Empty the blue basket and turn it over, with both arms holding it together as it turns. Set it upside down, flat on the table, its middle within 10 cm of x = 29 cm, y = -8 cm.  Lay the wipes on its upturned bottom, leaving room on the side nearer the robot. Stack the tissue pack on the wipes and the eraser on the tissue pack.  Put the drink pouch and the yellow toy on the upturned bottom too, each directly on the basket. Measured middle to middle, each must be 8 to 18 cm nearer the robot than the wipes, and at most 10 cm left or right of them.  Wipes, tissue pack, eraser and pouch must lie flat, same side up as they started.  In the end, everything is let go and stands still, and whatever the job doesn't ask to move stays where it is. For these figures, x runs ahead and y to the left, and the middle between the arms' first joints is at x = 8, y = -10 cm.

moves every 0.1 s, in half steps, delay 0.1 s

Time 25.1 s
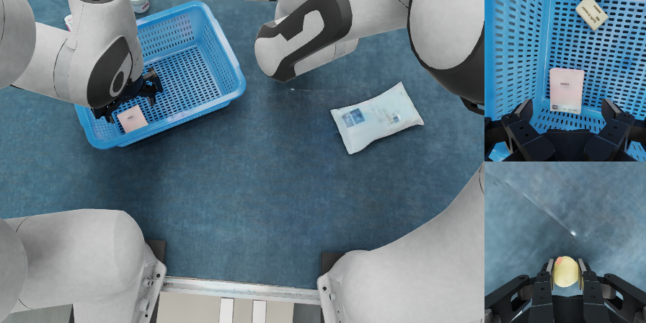C573 R528703367500600500420500440026e558556294 L441688333487599492584515552085e442539262

R502494498
R502494498
R502494498
R502496498
R502496498
R502496498
R502496498
R502496496
R502496496
R502498496
R502498494
R502500494
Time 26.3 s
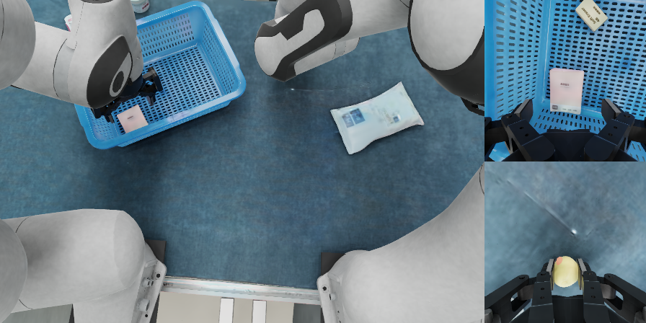C573 R528702367500600501420500440026e558556294 L441688333487599492584515552085e442539262

R502500494
R502500496
hold
hold
hold
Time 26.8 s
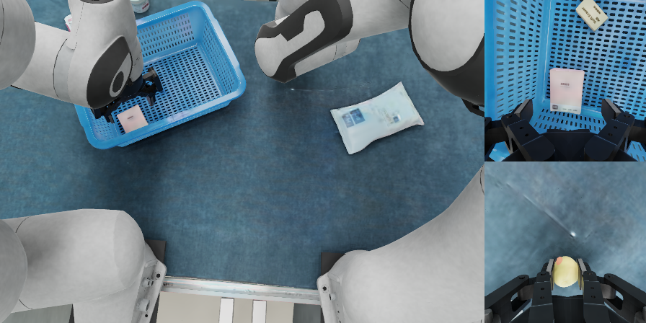C573 R528702367500600500420500440026e558556294 L441688333487599492584515552085e442539262

hold
R500500500500502500530 L498516500500504502482
R500500500500502500530 L498532500500510502482
R500500500500502500530 L496550500500508502485
R500500500500502500522 L496564500498504498494
R498500500500500500513 L496568500
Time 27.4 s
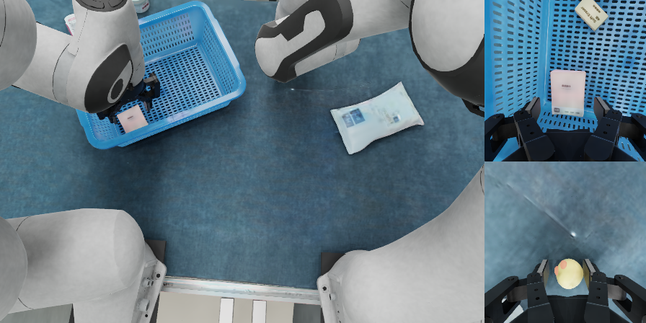C573 R528702367500600500420500440051e558556294 L440691332484599494586517549066e441540265

R498500500500500500505 L498560502
L498552504
L497544510
L497538512
L495536514
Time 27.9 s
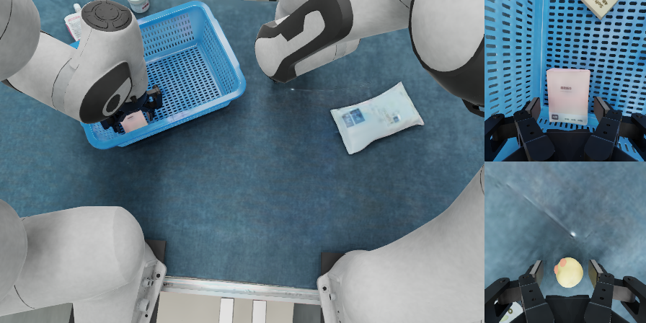C573 R528702367500600500420500440056e558556294 L440699331485599493586517548066e439541274

L495530514
L495524514502498496500
L497520514504498494500
L499518514507500487500
L501518514509500481500
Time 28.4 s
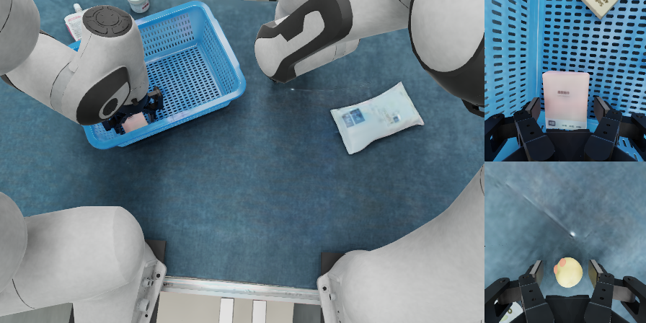C573 R528702367500600500420500440056e558556294 L440701332487599495586514549066e437543278

L503518510508500477500
L505516508508500475500
L504514504507502481500
L504512502503502490500
L502510502502502494500
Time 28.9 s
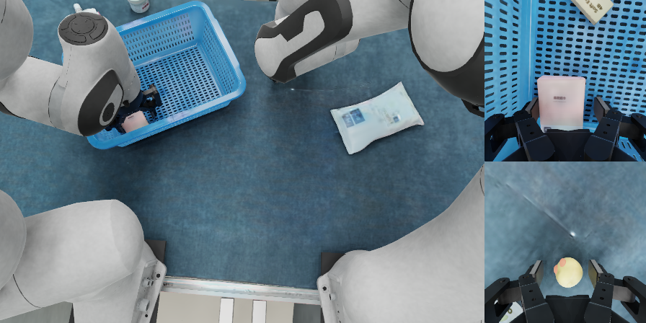C573 R528702367500600500420500440056e558556293 L441702333498600500587502550066e436543279

L504510504
L502510504
L502510504
L500510502
L500508502
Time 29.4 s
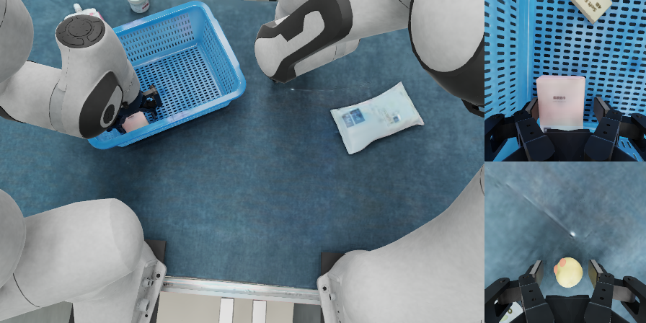C573 R528702367500600500420500440056e558556293 L441703333499600500587501549066e435543279

L500504502
L500502504
L500500506
L500498506
L500498504
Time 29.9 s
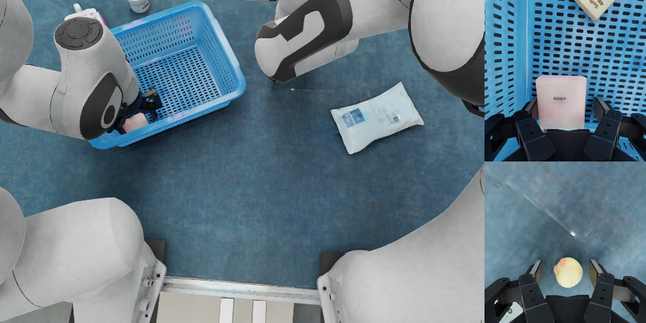C573 R528702367500600500420500440056e558556293 L441703333500600500587500549066e435544281

hold
hold
hold
hold
R500470500 L500500500500500500460
R500440500 L500498500500500500460
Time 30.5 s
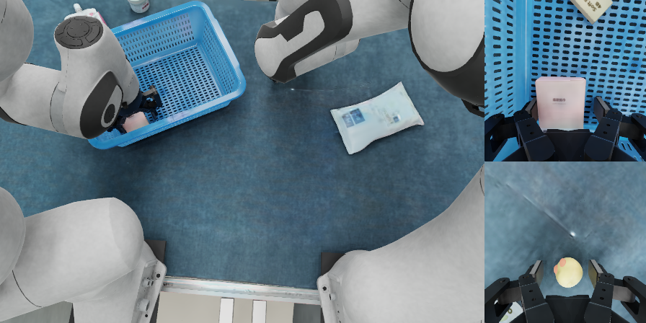C573 R528702367500600501420500440056e558555292 L441703333500600501587500549064e435544281

R500432498 L500498500500500500460
R500418494498508500500 L500498500500500500460
R499412490496518504500 L498498498498500500460
R497420486495530512500 L498498498498500500460
R493428486493536521500 L498498498498500500460
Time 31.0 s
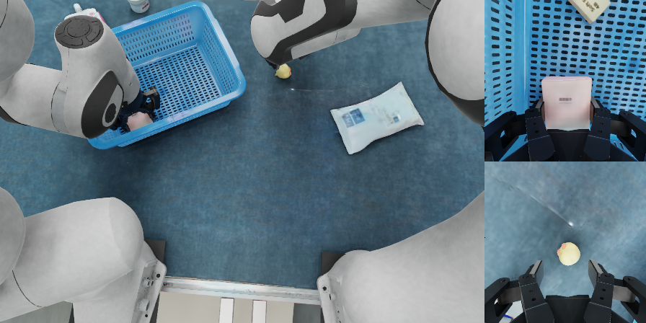C573 R526688369498600501414499448056e558550285 L441703334500600501587500549048e436543280

R491444485490534527500 L498468498
R491456485488530531500 L498438498
R495472486490520527500 L496428498
R493480488492514527500 L492408499504496506490
R489484489492510527500 L490398495504490506490
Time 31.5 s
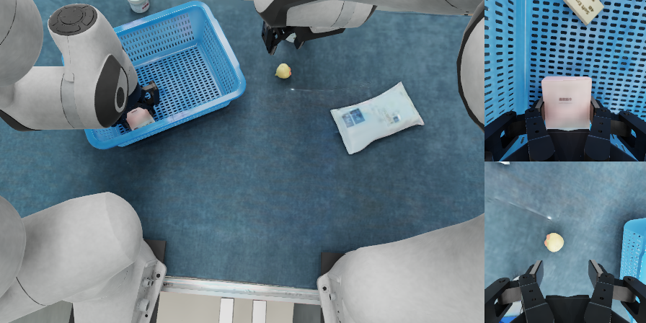C573 R524679368480598499407481468056e559547279 L442696334502600498586499551048e440541271

R485486489492508531500 L489390493504486506490
R489488491494504523500 L493410490504488506490
R489490493494504525500 L487408493504486506490
R486488495494504526500 L482408495504480504490
R482488497492504531500 L478402498502476504490
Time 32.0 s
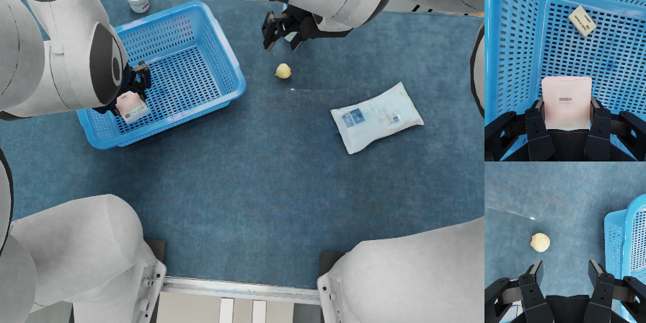C573 R521677367465594497409465476056e561546278 L441681335501600499582500557048e449539251

R488490499494502525500 L482418501504478502490
R486490503494500526500 L471420510504476502490
R482492505494502530500 L459422517504474502490
R478494506494502534500 L445420522502470502490
R484500507496500526500 L453436519502476502490
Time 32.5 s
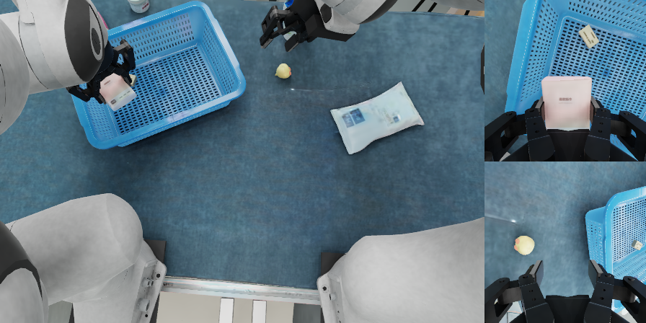C573 R518674366450586495415450482056e563546279 L436667337501600500574500568048e453541240

R485504509494500528500 L444446524500476502490
R481504509494500530500 L432456527500476504490
R479504512493500537500 L418458534498472504490
R485504513496500530500 L432470529498478502490
R485506513496500530500 L430480533498476502490
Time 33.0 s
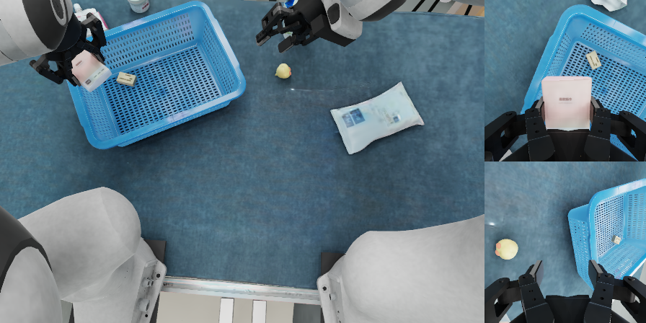C573 R515674366437577493424436486056e565548281 L425658342500600501564499577048e454541240

R483504513496500532500 L424490537498476502490
R479502512495500536500 L415494544496472502490
R483502513496500530500 L428496537496478500490
R487504513498500528500 L427500541496476500490
R487504513498498526500 L423504544498476500490
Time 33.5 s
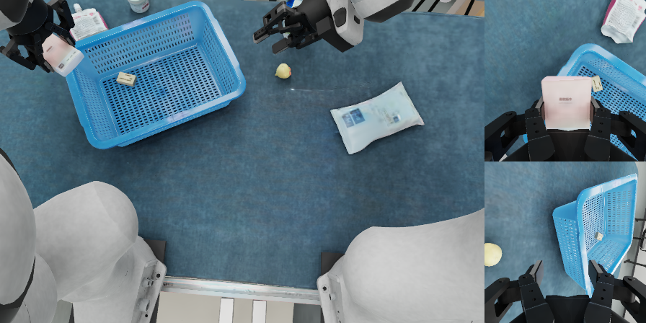C573 R513673366425566492435425490056e569550285 L413656348500600501554499584048e450539248

R485502513498498528500 L413504548498472502490
R489502513498498524500 L427504539498478502490
R489502513498500524500 L423514544498476502490
R489502513498500526500 L421522546498476502490
R489502513498500528500 L411528550498472504490
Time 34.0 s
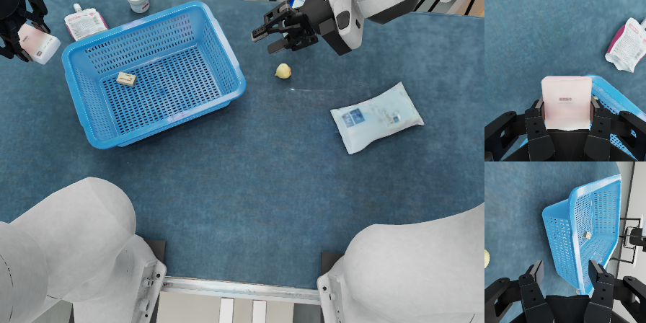C573 R511673366418556490444417492056e572553289 L400657354501600500542499591048e442539258

R491502513500500524500 L427526543500478504490
R491502513500500524500 L431540543500478504490
R489502513500500526500 L433554541500476504490
R489500511500500528500 L429564543500472504490
R491502513500500524500 L440554534500478504490
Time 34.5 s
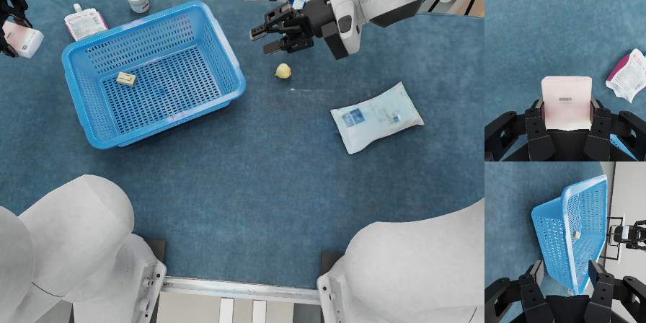C573 R509673366412546489454411495056e575556292 L389664360501600500530500596048e432540268

R493502513500500524500 L448566532500478504490
R491500513500500526500 L456576527500476504490
R489498513500500530500 L460588525500472504490
R491500513502502526500 L467574520500478504490
R493508515502502524500 L473578518500478504490
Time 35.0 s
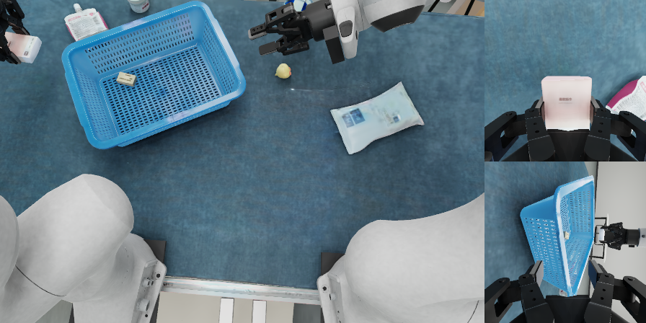C573 R508672366407536489465407497056e578559296 L383677363502600500517500599048e423544277

R493512515502502522500 L479584518500476506490
R491514513502500522500 L483588515500474506490
R493512513501500520500 L487576515500478506490
R493516515501500518500 L489570513502484506490
R495518514501502516500 L487560513502488506490
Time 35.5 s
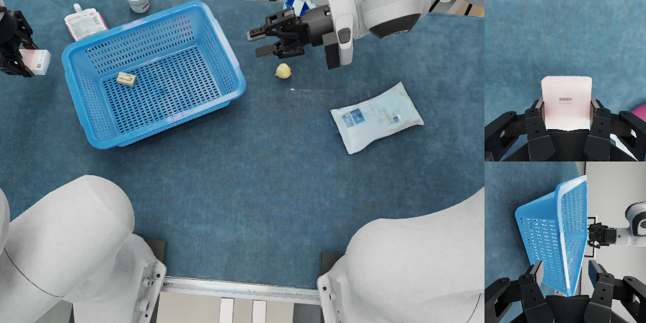C573 R507675366405529488471404498056e580563300 L381691364503600499504501600048e416549285

R495518514503502514500 L487552513503490508490
R497516512503502514500 L487544511501492508490
R497512512503502512500 L489538511501494508490
R499510512503502512500 L489532511500494506490
R499508512505502512500 L489528511502494506490
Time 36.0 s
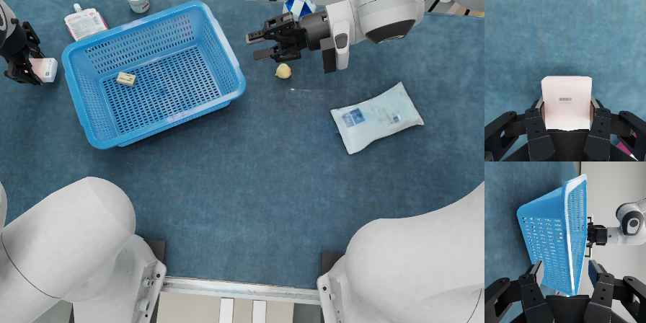C573 R506678367404526488474403499056e582567302 L381699364502600499500501600048e412553290

R499506512505502512500 L489526511502494506490
R499506512503502510500 L489524509502496506490
R499506512503500510500 L489524509502496506490
R501506512503500510500 L489520509503496508490
R501504510503500510500 L491514509501496508490
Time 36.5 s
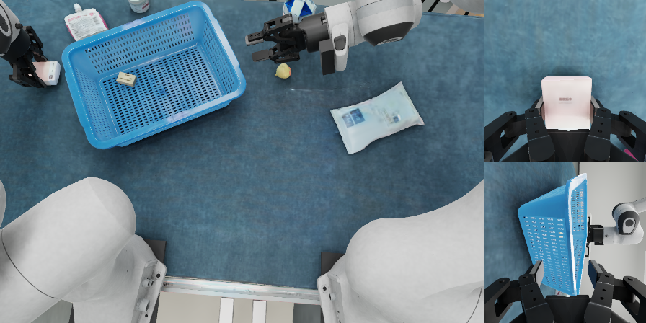C573 R505679367404524488475403499056e582568303 L381702364503600500499500600048e411555292

R501504508505500508500 L491508509501498508490
R501502508505500508500 L491504509500498506490
R503502508505500508500 L491504509502498506490
R503502508505500508500 L488504507500498506490
R503502508503502508500 L492504507
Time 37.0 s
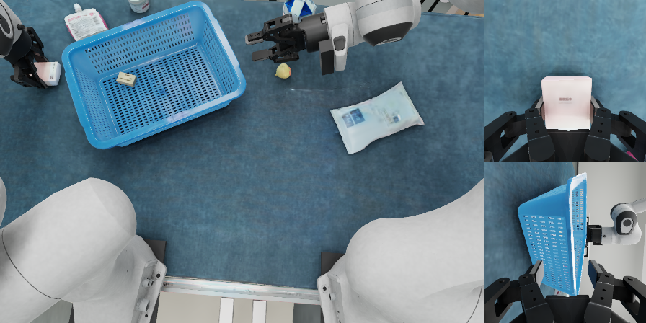C573 R505679368403523489477403498056e583569304 L380703365501600500498500600048e411556294

R500502506 L496504504
L498502504
hold
hold
hold
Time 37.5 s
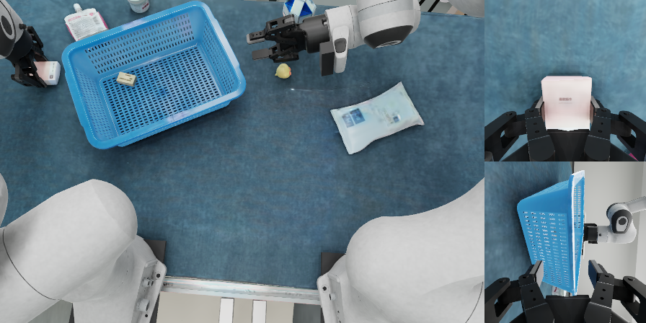C573 R506680368403520490480402498056e585571305 L380703365500600500497500600048e411556294

hold
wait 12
R502500496
R502502496
R502502496
hold
